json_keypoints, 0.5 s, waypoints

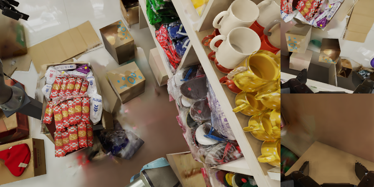R 514 -530 -366, 47 -53 -70, 27 85 -46, 88. L 378 528 427, 50 -1 -87, 0 100 -1, 88. Camera 412 -260 1087, 19 25 -95, 78 -62 0
{"right": {"points": [457.6, -466.7, -281.6, 499.8, -576.0, -341.6, 529.0, -484.7, -390.6]}, "left": {"points": [318.6, 529.6, 530.7, 378.6, 581.7, 425.9, 378.2, 474.1, 427.5]}}

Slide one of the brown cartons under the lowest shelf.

{"right": {"points": [487.8, -474.2, -279.5, 530.6, -583.3, -338.9, 560.2, -492.1, -387.7]}}
